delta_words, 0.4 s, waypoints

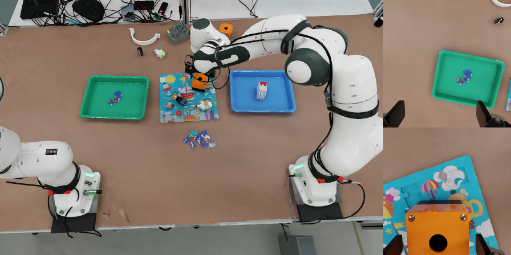R 32 1010 735, 2 100 -1, 97 -2 -25, 90. L -513 570 743, -4 100 0, 99 4 14, 90. Camera 1076, -1 91 41, 100 1 0

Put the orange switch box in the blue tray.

R down 20 away 1 tipaway 1 ccw 1 tipleft 1
